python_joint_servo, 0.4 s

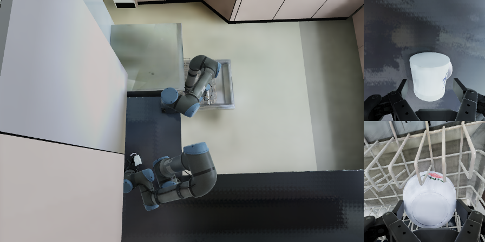R joints -210 -199 -90 10 115 66, -183 -585 250, 44 -8 -89, 15 99 -1, 87. L joints -72 -61 -155 -61 65 -1, 247 127 903, 3 -43 -90, 32 -85 42, 78. Camera -76 141 2418, 0 -20 -98, -100 2 0
right.servo_j([-3.666, -3.467, -1.575, 0.167, 2.002, 1.149])
right.gripper.move(0.087)
left.servo_j([-1.263, -1.059, -2.701, -1.069, 1.141, -0.013])
left.gripper.move(0.078)

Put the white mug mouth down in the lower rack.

right.servo_j([-3.665, -3.478, -1.560, 0.162, 2.002, 1.150])
right.gripper.move(0.048)
left.servo_j([-1.307, -1.156, -2.740, -0.917, 1.134, -0.060])
